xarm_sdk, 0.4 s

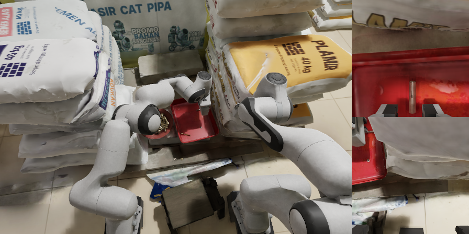R 332 -319 423, 1 2 -100, 2 -100 -2, 78. L 583 -126 157, 0 0 -100, -99 -14 0, 22. Camera -152 43 1302, 50 -1 -87, -5 -100 -2
right.set_servo_cartesian([332.0, -318.7, 422.6, -179.0, -0.5, 0.9])
right.set_gripper_position(846)
left.set_servo_cartesian([583.3, -125.8, 156.7, 179.9, 0.2, -82.0])
left.set_gripper_position(243)

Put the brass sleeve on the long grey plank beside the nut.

left.set_servo_cartesian([581.5, -124.6, 156.9, 179.9, 0.2, -82.0])
left.set_gripper_position(253)
